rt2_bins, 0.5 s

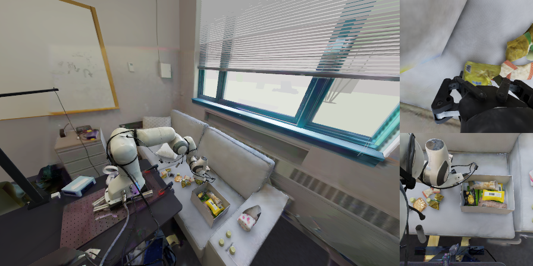R 584 -35 10, -5 9 -99, -47 88 11, 82. Camera -73 -677 1075, 62 64 -45, 74 -67 6

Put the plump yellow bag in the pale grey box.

0 128 128 128 128 128 127 23
